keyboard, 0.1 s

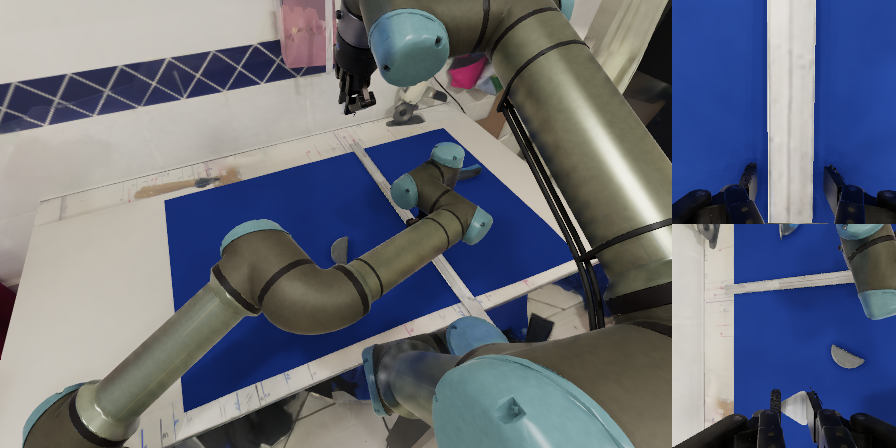R 18 336 599, -12 91 40, 35 41 -84, 23. L 258 805 648, 0 100 0, -93 0 -37, 57. Camera 821, -1 75 66, 100 1 0

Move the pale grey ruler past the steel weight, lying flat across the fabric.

R> x23 L> r11
